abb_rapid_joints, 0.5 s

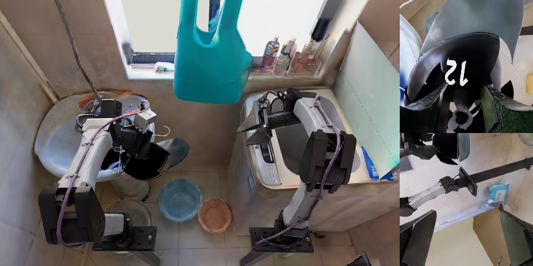R joints -4 104 85 -73 -64 -5, 304 -141 985, 5 90 -44, 0 -44 -90, 87. L joints 3 75 60 -52 32 35, 270 213 929, 36 -50 -79, -66 -73 17, 39. Camera -160 24 1664, 57 -1 -82, 1 -100 1
T_ROB_R: MoveAbsJ [-4.3,104.3,84.6,-73.2,-64.1,-4.7], vmax, fine, tool0;
T_ROB_R: g_MoveTo 86.8;
T_ROB_L: MoveAbsJ [3.3,75.4,59.9,-52.0,31.7,35.3], vmax, fine, tool0;
T_ROB_L: g_MoveTo 39.1;

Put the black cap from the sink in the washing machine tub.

T_ROB_R: MoveAbsJ [-4.2,104.1,84.7,-75.0,-64.5,-4.6], vmax, fine, tool0;
T_ROB_R: g_MoveTo 87.0;
T_ROB_L: MoveAbsJ [-6.0,79.7,62.6,-43.3,43.3,46.3], vmax, fine, tool0;
T_ROB_L: g_MoveTo 0.0;
